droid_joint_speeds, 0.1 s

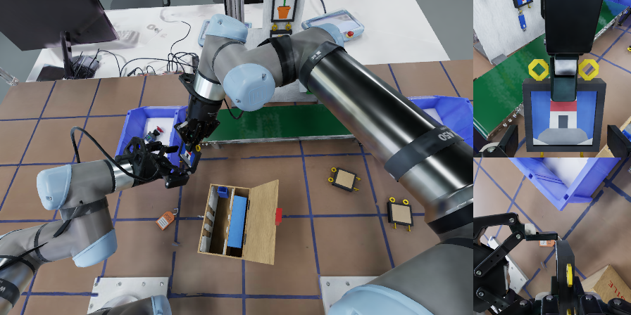R joints 114 -65 73 -88 -60 -18, 466 128 281, -35 41 -84, 53 -65 -54, 16. L joints -77 -75 -141 -28 48 53, 445 153 242, 47 -58 -67, -77 -64 1, 88. Camera 183 -26 814, 41 5 -91, -1 -100 -6

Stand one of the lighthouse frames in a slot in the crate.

[0.00, 0.00, 0.00, 0.00, 0.00, 0.00, 0.96, 0.38, 0.57, 0.18, -1.09, -0.02, 0.42, 0.00]
